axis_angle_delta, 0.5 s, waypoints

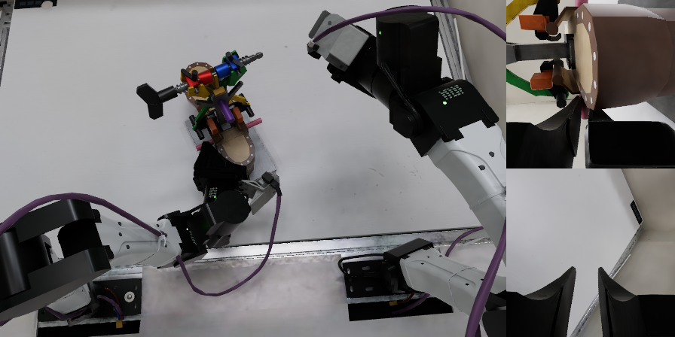R 351 -241 248, 81 14 -57, 55 -54 64, 25. L 269 47 96, 96 -16 -21, -23 -7 -97, 10. Camera -30 -28 804, 33 -1 -94, -7 -100 -1

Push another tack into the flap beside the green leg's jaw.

right position: 0.0 0.0 0.0; rotation: 0.46 -0.88 -0.06 0.1; gripper: 2.6
left position: 0.1 -0.3 -0.1; rotation: -0.80 0.21 -0.57 0.3; gripper: 2.5
